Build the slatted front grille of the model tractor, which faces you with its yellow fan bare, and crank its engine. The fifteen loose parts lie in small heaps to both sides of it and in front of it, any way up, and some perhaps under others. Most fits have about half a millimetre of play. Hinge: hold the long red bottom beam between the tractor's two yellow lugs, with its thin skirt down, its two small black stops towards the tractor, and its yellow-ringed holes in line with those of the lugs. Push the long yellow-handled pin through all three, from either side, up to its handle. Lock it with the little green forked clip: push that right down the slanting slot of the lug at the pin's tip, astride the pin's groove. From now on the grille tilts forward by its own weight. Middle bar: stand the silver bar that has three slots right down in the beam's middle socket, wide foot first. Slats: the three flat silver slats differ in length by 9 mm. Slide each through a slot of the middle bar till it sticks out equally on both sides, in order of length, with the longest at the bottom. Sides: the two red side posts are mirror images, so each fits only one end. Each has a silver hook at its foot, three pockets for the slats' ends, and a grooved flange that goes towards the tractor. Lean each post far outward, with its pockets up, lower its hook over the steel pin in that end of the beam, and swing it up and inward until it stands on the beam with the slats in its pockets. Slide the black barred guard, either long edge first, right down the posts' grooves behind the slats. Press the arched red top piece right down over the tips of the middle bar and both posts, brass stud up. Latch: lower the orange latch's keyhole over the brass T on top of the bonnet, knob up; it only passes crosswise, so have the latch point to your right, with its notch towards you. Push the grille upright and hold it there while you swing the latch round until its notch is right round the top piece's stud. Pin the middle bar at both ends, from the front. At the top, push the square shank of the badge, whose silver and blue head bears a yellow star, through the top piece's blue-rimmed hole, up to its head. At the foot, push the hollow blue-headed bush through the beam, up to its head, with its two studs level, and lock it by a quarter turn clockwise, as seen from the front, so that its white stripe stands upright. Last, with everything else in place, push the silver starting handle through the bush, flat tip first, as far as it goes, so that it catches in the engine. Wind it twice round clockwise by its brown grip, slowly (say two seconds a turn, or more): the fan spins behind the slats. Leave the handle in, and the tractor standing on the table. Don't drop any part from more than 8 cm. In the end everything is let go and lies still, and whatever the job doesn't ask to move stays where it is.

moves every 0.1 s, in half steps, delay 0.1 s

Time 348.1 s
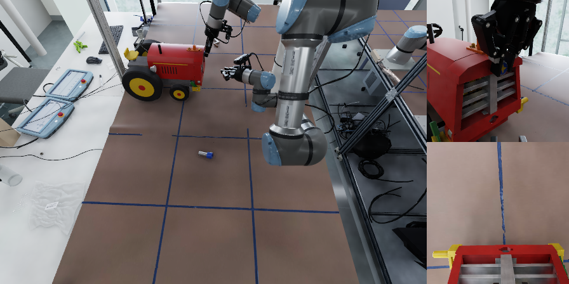C556 R485691527475597502490500400039 L510699504437534569574500567026

hold
hold
hold
hold
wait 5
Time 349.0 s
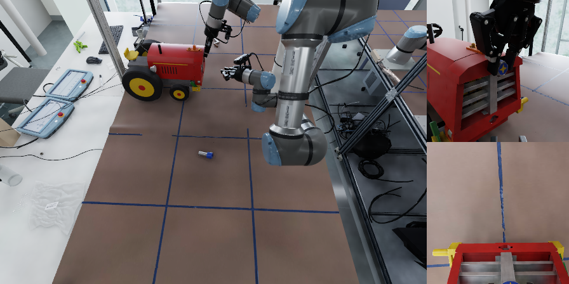C556 R485691527475597502490499400038 L510699504437534569574500567026

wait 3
R508468500 L497508472494502496518
R518436499 L493518444488502495518
R535408516490516500500 L489532398477502487518
R550390532480532503500 L485544361469502483518
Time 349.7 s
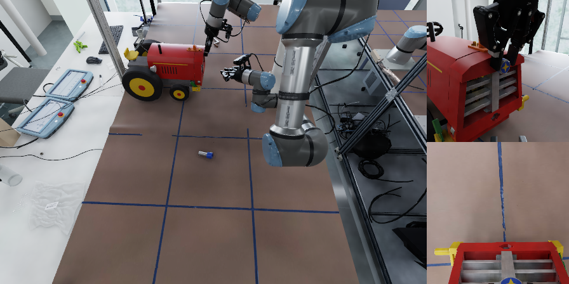C556 R486686527475597502490499401038 L509700500438537569574501567035

R557414557464556506500 L482552333465500478510
R560442579452574506500 L481558317461498474500
R559472595442586505500 L481560307460494470500
R559490603436594503500 L480562303458492466500
